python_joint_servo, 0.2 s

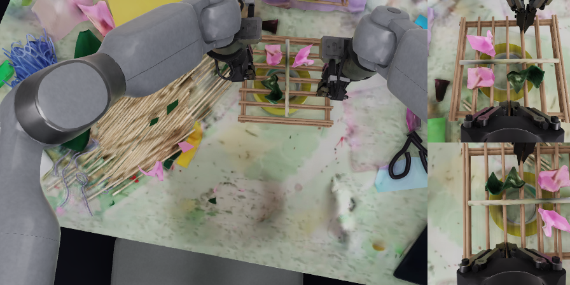R joints 36 57 -110 70 51 -13 -47, 550 -218 81, -1 17 -99, 100 2 -1, 5. L joints -25 -90 102 -46 -65 20 44, 577 -77 85, 0 -34 -94, -100 0 0, 5. Camera 160 -17 1225, 23 1 -97, 6 -100 0
right.servo_j([0.635, 0.989, -1.928, 1.218, 0.887, -0.230, -0.818])
right.gripper.move(0.005)
left.servo_j([-0.441, -1.579, 1.778, -0.799, -1.143, 0.351, 0.766])
left.gripper.move(0.005)

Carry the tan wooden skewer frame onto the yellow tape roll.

right.servo_j([0.611, 0.998, -1.919, 1.197, 0.898, -0.232, -0.801])
right.gripper.move(0.000)
left.servo_j([-0.398, -1.598, 1.767, -0.721, -1.111, 0.331, 0.796])
left.gripper.move(0.000)
